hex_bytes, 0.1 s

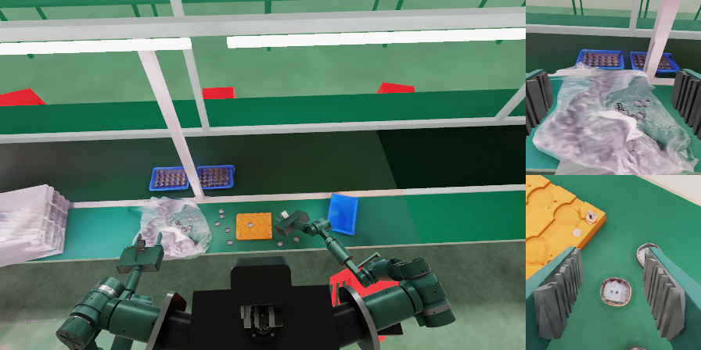R 87 1385 671, -39 74 55, 81 0 58, 40. L -483 1156 478, -3 36 93, 100 -4 5, 80. Camera 1440, 0 82 57, 100 1 0

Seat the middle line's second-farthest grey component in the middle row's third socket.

7EA82280C7FB7FE80D80E800800800800800800025
